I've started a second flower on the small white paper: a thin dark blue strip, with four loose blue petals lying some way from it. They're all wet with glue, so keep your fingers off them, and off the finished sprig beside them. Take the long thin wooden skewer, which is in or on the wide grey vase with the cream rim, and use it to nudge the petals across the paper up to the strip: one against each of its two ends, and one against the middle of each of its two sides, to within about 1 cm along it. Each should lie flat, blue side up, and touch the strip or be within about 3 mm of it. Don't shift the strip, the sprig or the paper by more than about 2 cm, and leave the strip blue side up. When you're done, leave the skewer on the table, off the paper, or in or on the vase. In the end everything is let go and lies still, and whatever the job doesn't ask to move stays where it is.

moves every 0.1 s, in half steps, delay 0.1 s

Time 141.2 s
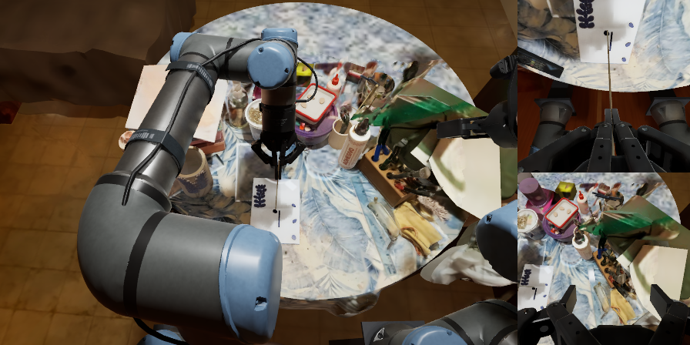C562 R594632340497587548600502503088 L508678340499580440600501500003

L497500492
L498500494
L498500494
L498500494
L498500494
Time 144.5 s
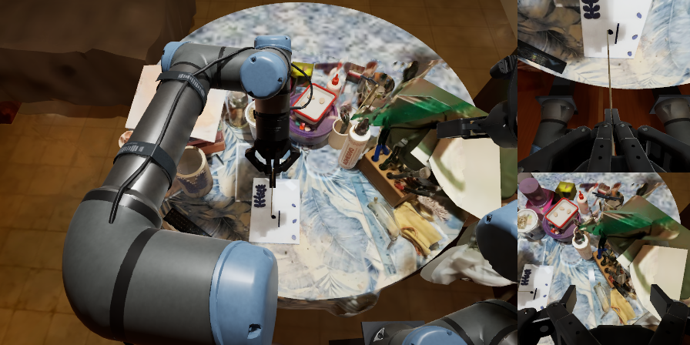C562 R594632340497587548600502503088 L504678335499580440600501500003

L505500496
L505500496
L506498498
L508498497
L508500497
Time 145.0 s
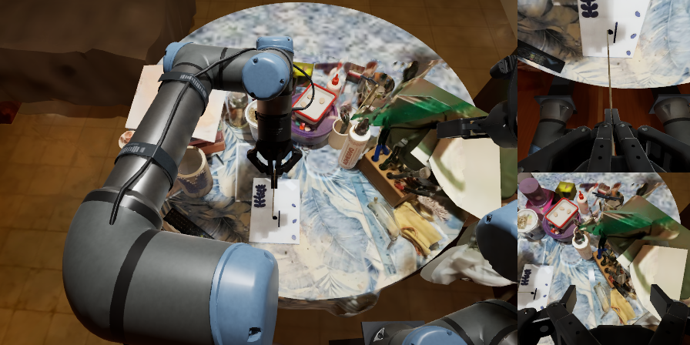C562 R594632340497587548600502503088 L506678334499580440600501500003

L505500496
L503500498
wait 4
L498496501
L496494505
L496486505
L498482504
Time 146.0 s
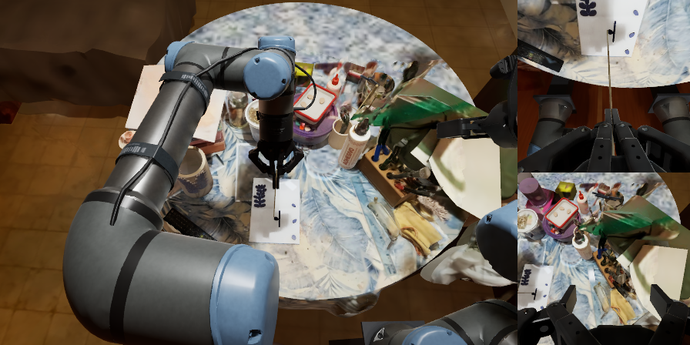C562 R594632340497587548600502503088 L506676334499580440600501500003

L498486501
L498494501
hold
hold
L536500498
L608504483
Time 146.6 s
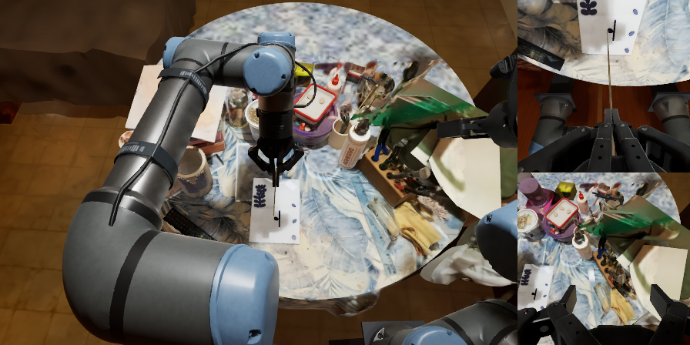C562 R594632340497587548600502503088 L507675334499580440600501500003

L639506474
L591506481
L526502495
hold
hold
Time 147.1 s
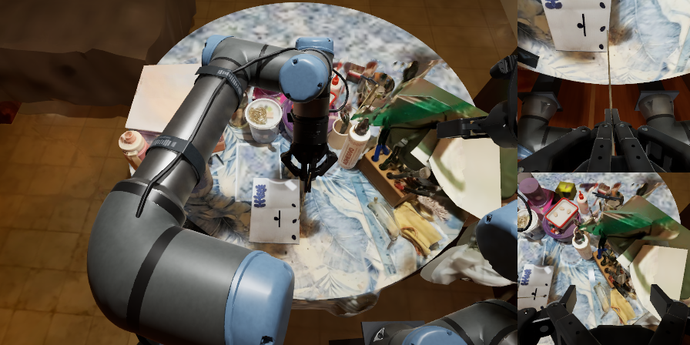C562 R594632340497587548600502503088 L524676331499580440600501500003

hold
L500506500
L499510498
L499512498
L499512498
L497506500
L493504500
L488502501
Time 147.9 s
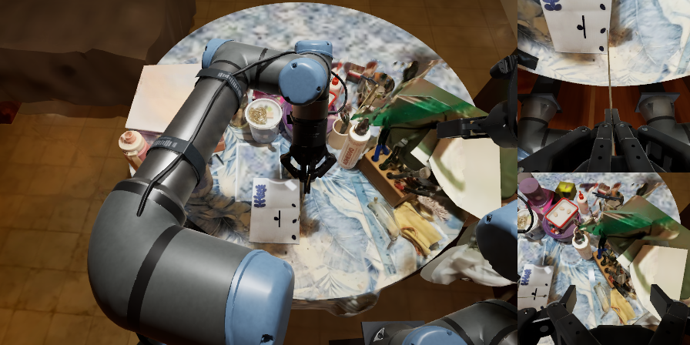C562 R594632340497587548600502503087 L524677331499580440600501500003

L487500500
L487500500
L488498501
L488500501
L491498502
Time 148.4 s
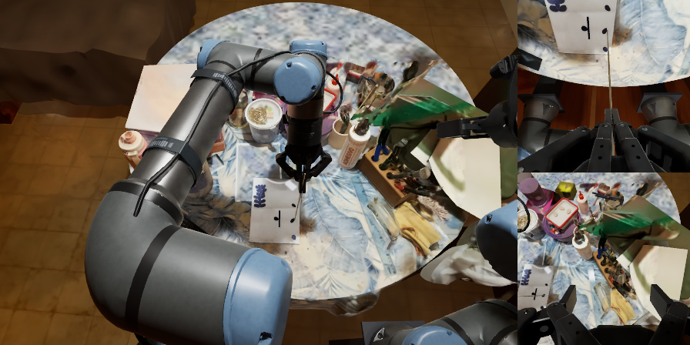C562 R594632340497587548600502503087 L521678331499580440600501500003

L492498499
L492498499
L492498499
L493500500
L494500499
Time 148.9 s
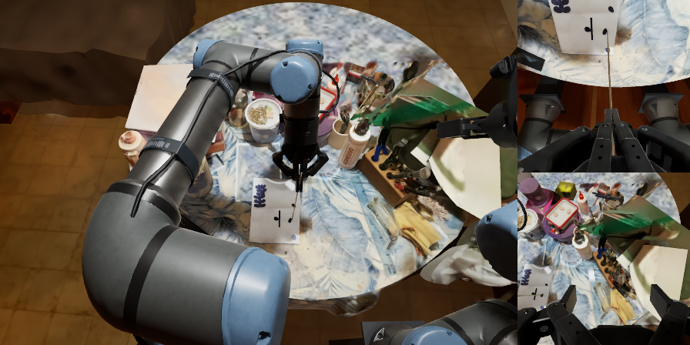C562 R594632340497587548600502503087 L520678332499580440600501500003

L494500499
L494498499
L494498499
L494498499
L493498498
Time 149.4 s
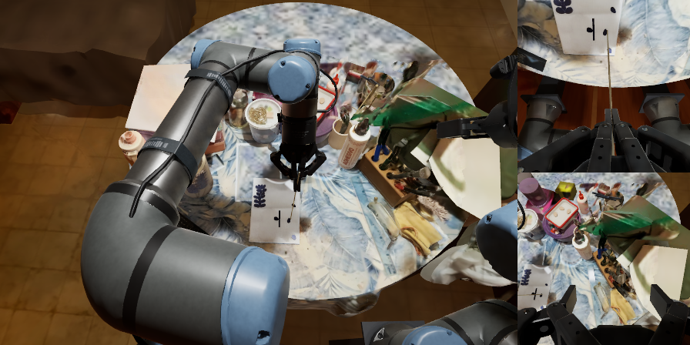C562 R594632340497587548600502503087 L519678332499580440600501500003

L493498500
L493500498
L494500499
L496500498
hold
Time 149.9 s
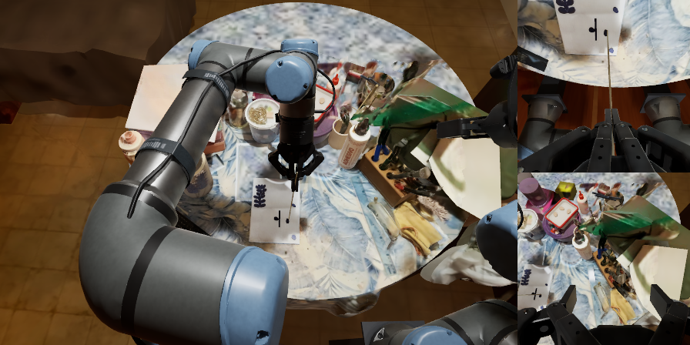C562 R594632340497587548600502503087 L517678332499580440600501500003

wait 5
L504498502
L507498502
L507498500
L505502494
L503502490
L503502488
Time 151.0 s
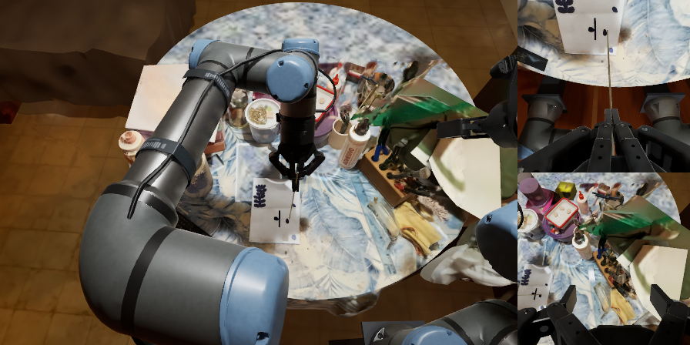C562 R594632340497587548600502503087 L518677331499580440600501500003

L501500489
L500500487
L498500494
hold
L495500504
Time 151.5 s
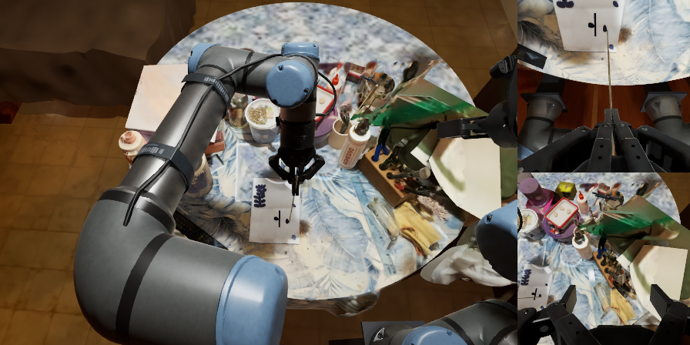C562 R594632340497587548600502503087 L518678329499580440600501500003

L492500503
L491500505
L492500503
L492500503
L492500503
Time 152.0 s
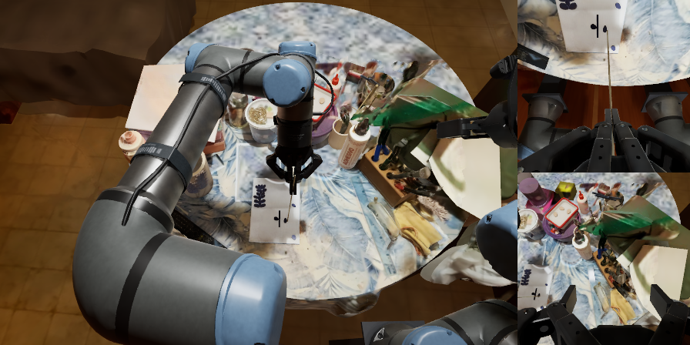C562 R594632340497587548600502503087 L516678330499580440600501500003

L494500502
L494500502
L496500501
L494500502
L496500501
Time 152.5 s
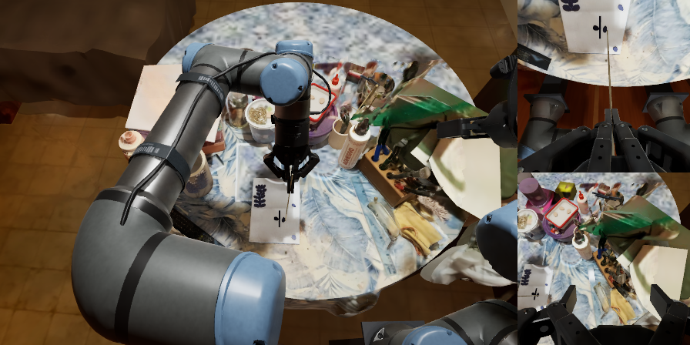C562 R594632340497587548600502503087 L515678331499580440600501500003

L494500502
L496500501
L494500502
L496500501
L494500502
